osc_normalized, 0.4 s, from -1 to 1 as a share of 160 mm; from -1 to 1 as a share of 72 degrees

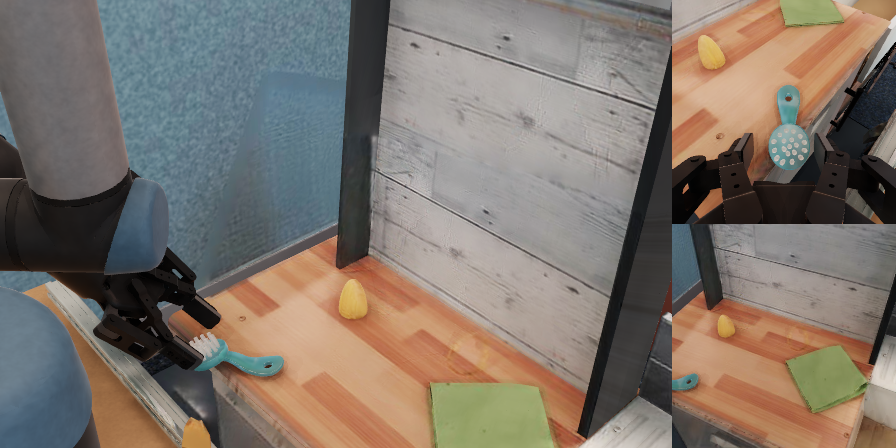R 235 196 33, 49 -55 -68, -76 -65 -1, 54. Camera -38 -342 538, 55 64 -54, 76 -65 0

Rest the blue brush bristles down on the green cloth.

[0.006, -0.004, -0.009, -0.002, 0.000, -0.001, 0.68]
